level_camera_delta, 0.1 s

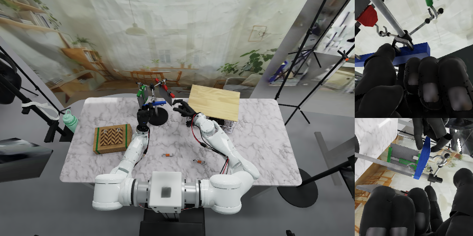R -29 971 670, -93 -36 3, 10 -34 -93, 41, tips -6 -119 195, 14 -159 195, 11 -119 113, 15 -111 103, 21 -115 96. L -181 993 709, 33 -3 94, -10 -99 0, 20, tips -24 141 198, -18 158 198, -11 118 119, -7 115 105, 2 117 92. Camera 1289, -1 85 52, 100 1 0

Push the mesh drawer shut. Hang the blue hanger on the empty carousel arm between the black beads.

R500500500500500500499t500500500i500500500m500500500r500500500 L500500500500500500507t498498501i498504501m500500500
